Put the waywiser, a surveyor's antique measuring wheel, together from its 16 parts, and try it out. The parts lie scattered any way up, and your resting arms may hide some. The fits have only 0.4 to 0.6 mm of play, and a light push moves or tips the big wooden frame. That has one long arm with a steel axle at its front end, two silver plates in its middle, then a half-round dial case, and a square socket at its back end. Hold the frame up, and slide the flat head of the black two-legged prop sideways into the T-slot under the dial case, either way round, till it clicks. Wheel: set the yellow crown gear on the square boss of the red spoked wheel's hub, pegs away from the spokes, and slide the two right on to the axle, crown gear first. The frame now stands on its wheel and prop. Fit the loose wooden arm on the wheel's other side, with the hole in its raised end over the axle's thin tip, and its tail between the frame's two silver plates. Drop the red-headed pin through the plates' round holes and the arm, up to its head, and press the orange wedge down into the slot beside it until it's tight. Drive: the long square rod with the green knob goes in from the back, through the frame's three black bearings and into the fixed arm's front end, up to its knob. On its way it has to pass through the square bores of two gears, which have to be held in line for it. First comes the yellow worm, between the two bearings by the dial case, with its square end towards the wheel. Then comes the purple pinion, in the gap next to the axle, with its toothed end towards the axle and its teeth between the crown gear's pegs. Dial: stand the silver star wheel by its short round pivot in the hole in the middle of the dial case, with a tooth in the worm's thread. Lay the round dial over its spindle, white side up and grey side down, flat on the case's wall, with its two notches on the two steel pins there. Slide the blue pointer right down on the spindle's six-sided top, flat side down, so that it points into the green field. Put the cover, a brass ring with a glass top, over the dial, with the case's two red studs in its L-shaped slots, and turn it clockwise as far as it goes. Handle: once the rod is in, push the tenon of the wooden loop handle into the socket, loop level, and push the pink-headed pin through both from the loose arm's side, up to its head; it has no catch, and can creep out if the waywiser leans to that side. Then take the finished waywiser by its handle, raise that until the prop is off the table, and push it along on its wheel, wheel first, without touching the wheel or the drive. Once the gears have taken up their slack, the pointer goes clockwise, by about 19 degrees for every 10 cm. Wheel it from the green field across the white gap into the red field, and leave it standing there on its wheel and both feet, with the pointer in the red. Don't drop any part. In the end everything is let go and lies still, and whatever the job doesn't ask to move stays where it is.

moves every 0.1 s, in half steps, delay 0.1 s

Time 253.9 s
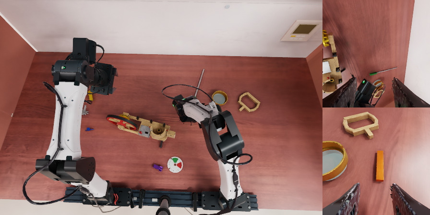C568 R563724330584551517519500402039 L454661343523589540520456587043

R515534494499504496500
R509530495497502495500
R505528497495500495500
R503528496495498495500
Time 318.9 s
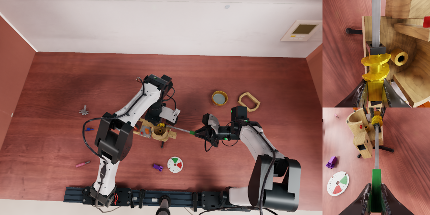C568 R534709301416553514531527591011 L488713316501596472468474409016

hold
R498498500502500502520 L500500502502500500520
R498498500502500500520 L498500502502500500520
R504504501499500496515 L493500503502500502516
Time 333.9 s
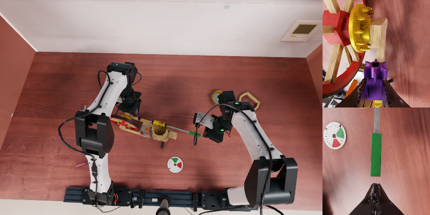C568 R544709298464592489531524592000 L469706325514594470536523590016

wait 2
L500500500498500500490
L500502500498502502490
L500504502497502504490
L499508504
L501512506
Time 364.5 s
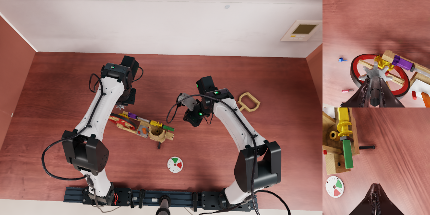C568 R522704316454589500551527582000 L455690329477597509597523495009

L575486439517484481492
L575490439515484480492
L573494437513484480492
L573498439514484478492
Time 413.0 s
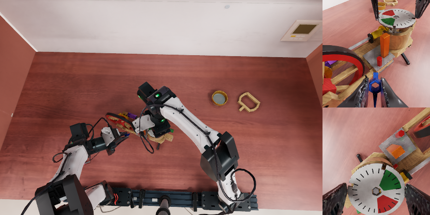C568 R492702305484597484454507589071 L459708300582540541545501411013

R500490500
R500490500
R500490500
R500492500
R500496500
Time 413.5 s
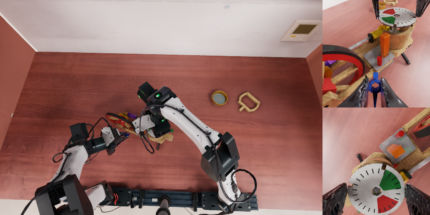C568 R492701305483597485454506589071 L459708300582541541545501411013

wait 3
R500504500
R502506502
R502508500
R502508500
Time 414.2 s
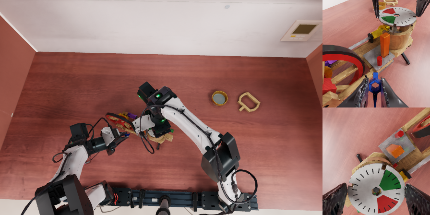C568 R492701305483597485454506589071 L459708300582541541545501411014

R502508500
R502506500
R502508500
R502508500500500502490
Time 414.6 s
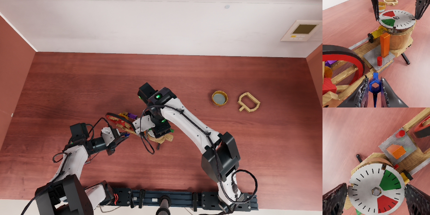C568 R492703305483597485454506589071 L459708300582541541545501411014

R502504500
hold
hold
hold
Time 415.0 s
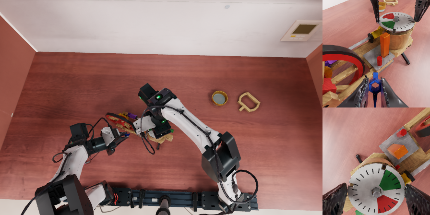C568 R492703305483597485454506589071 L459708300582541541545501411014

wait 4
R498502500
R498506498
R498508498
R499508496
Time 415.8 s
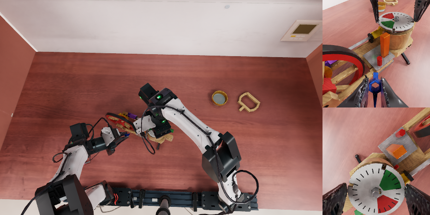C568 R492704305482597485454505589071 L459708300582541541545501411014

R498508498
R498508498
R498506498
hold
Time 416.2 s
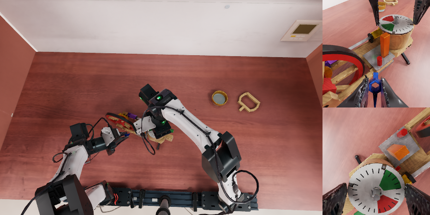C568 R492705305482597485454505589071 L459708300582541541545501411014

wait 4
R500502500
R500500500
R500500500500500500520
R500500502500500500520
R500500502500500500517
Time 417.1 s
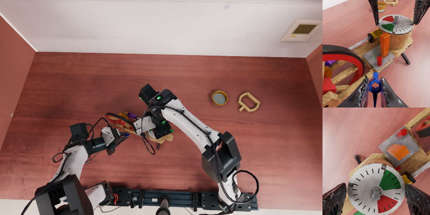C568 R492705305482597485454505589089 L459708300582541541545501411014

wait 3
R503484509502500502500
R506470515
R511446520503502505500
R514426529503504505500
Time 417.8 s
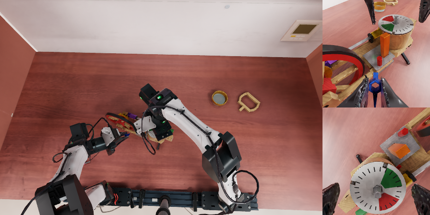C568 R492703305482597484454506589090 L459708300582541541545501411014

R520444526500514512500 L505496507497504508490
R522468526499522520500 L508492513493510515490
R532494517496530526500 L516472525494520525490
R539502509493536531500 L522454540496526534490
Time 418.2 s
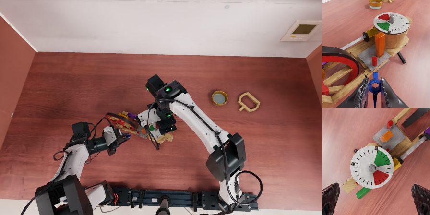C568 R496696309475596487461502592090 L461707299582545535541497409014

R540504501490538535500 L528446537500530538490
R541504495488538537500 L531446532501532541490
R542506489488538538500 L533450524501532541490
R541506483487538540500 L533454522503532541490
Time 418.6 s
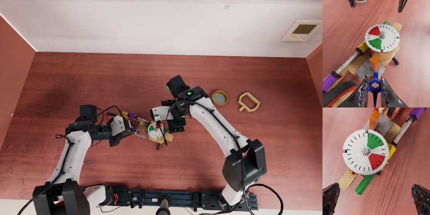C568 R504699312457590494480497598090 L467697302578559518523498403014

R543508475487536542500 L532460517507532542490
R543508471489534543500 L530466515509532542490
R545510461489532545500 L528476515510534540490
R544512455489532545500 L526484516510534540490
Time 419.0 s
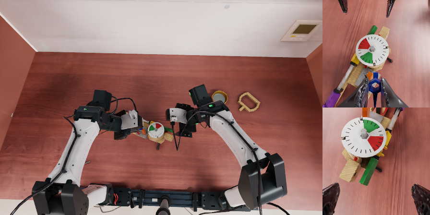C568 R512702310439579505501494600090 L474690302568574502504500400014

R541514446490530547500 L525494518512534540490
R538514441490528547500 L527500521514536539490
R534516429490522547500 L529508523514536539490
R527516425493518543500 L526514525514534537490
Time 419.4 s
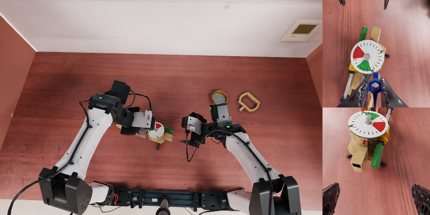C568 R521706301423561520521495598090 L481688302550586491480501402014

R513510443492510533500 L514512523512524526490
R502500466492504523500 L516514523514526527490
R496496487494500513500 L525516522514530529490
R495496491494500509500 L531524521514530527490
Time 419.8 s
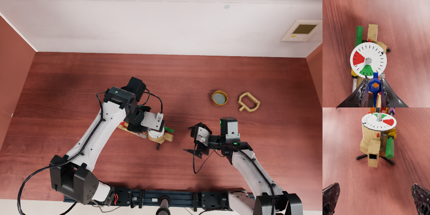C568 R523707295418551523526498597090 L485690304536592487465501406014

R497500495495500505500 L521528520513524522490
R499500496495500505500 L513524520511518518490
R499502496495500503500 L509514522510512512490
R499502496495502503500 L507512517509506508490
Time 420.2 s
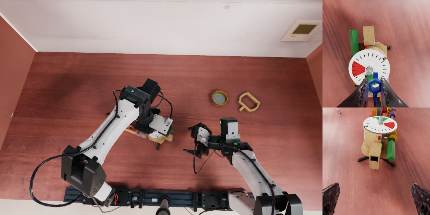C568 R523707295417550523526498597090 L488694303526595486456499410014

R501504496 L508512515508504503490
L510516514506504501490
L509522510
L507526505
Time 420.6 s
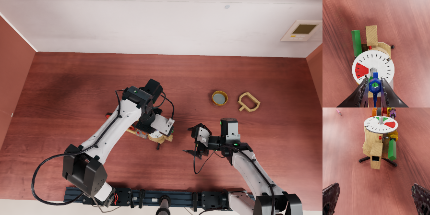C568 R523707294416550523527501596090 L489695305526596489454502411014

L504528501498502502490
L502524500
L502522500
L504518503
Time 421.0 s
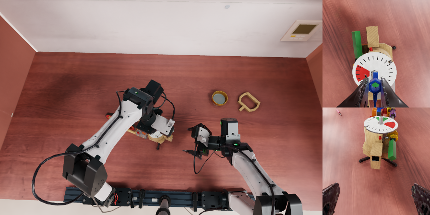C568 R523707294416550523527501596090 L489696305525596488454502411014

L504516503
L504516503
L502516502
L502514500
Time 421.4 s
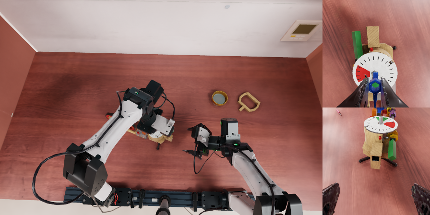C568 R523707294416550523527501596090 L489697305525596488454501411014

L500508500
L502504500
hold
hold
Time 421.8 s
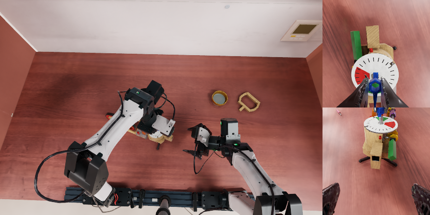C568 R523707294416550523527501596090 L489698305525596487453500412014

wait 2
L500504500
L500508500
L500510500
L500510502
L500508502
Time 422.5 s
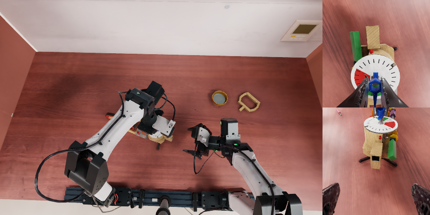C568 R523707294416550523527501596090 L490700305525596487453501412014

L498508502
L498504500
hold
hold
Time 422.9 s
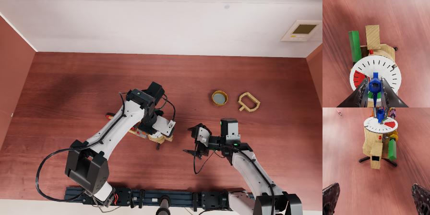C568 R523707294416550523527501596090 L490701305525596487453500412014

hold
L496500501
L495500503
L493500505
L493500505
L493502503
L493502505
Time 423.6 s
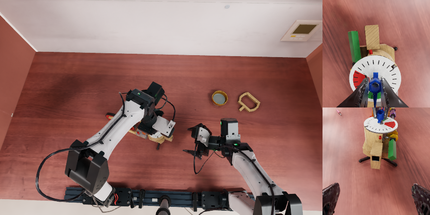C568 R523707294416550523527501596090 L490701305525596487452500412014

L493502505
L491502505
L491502505
L493502503
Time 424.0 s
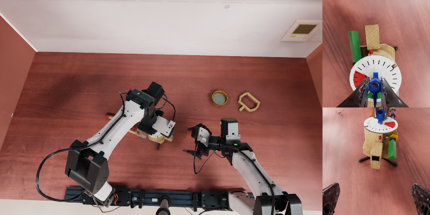C568 R523707294416550523527501596090 L490701305525596487452501412014

L493502503
L493502503
L493502503
L496502501
hold
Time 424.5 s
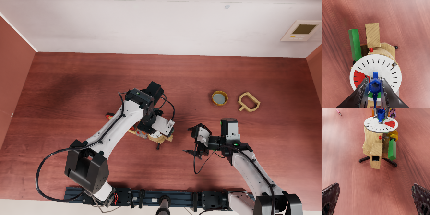C568 R523707294416550523527501596090 L489701306525596487452501412014

hold
L498502502495500491490
L498502502489500482490
L496504501486502473490
L500506498485502471490
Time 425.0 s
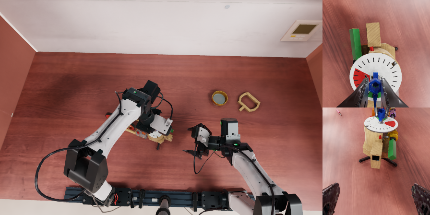C568 R523707294416550523527501596090 L488701306530594485454500411014

L505504497485504469490
L505504497483504469490
L507504495488506474490
L509502495491506480490
